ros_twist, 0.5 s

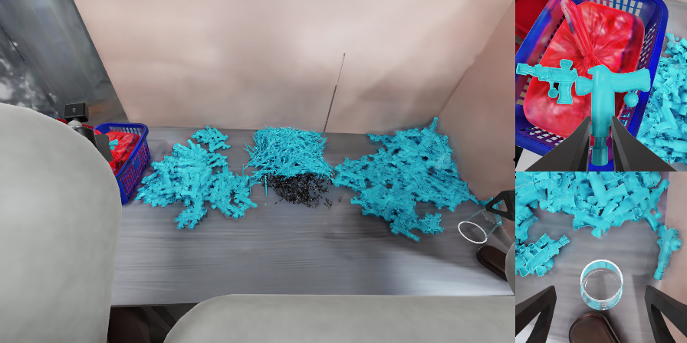R 445 -551 130, 49 9 -86, 17 -98 0, 74. L 555 472 194, 66 22 -72, 29 -96 -2, 17. Base. Camera 64 59 642, 69 0 -72, 1 -100 0

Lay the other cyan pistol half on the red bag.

right_twist: {linear: {x: 0.000, y: 0.000, z: 0.000}, angular: {x: 0.00, y: 0.00, z: 0.00}}
right_gripper: {position: 0.074}
left_twist: {linear: {x: 0.020, y: 0.052, z: -0.103}, angular: {x: -0.04, y: 0.05, z: 0.06}}
left_gripper: {position: 0.000}
cmd_vel: {linear: {x: 0.000, y: 0.000}, angular: {z: 0.000}}
